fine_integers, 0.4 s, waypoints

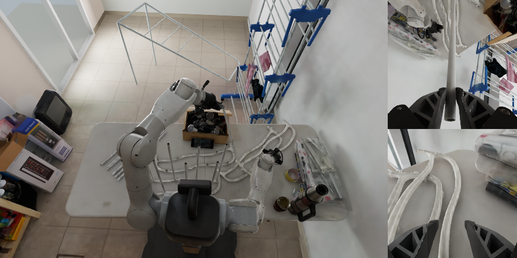R 518 -553 75, 62 -56 -55, -67 -74 0, 36. L 495 -114 584, 30 -69 -65, 78 57 -25, 12. Camera -193 -2 1379, 56 2 -83, 6 -100 1
51757,-55297,7540,23333,-8943,12578,3563,49529,-11431,58435,9697,22046,-7502,1152

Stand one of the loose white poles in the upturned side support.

51763,-55287,7522,23321,-8961,12573,3590,42264,-20668,52569,14419,21445,-4730,0
